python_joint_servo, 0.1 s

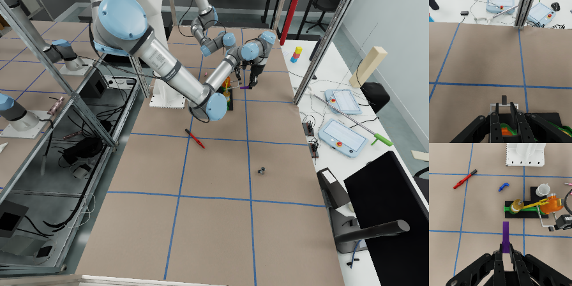R joints 51 -35 82 -112 128 222, 592 -134 237, -12 -1 -99, -2 100 0, 20. L joints -33 -133 -94 -93 -94 -70, 538 98 131, 34 1 -94, 4 -100 0, 30. Camera 402 -1118 1009, -2 56 -83, 100 6 1
right.servo_j([0.891, -0.605, 1.439, -1.960, 2.233, 3.882])
right.gripper.move(0.020)
left.servo_j([-0.584, -2.320, -1.633, -1.621, -1.643, -1.228])
left.gripper.move(0.030)

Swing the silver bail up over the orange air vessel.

right.gripper.move(0.000)
left.servo_j([-0.582, -2.326, -1.628, -1.620, -1.643, -1.211])
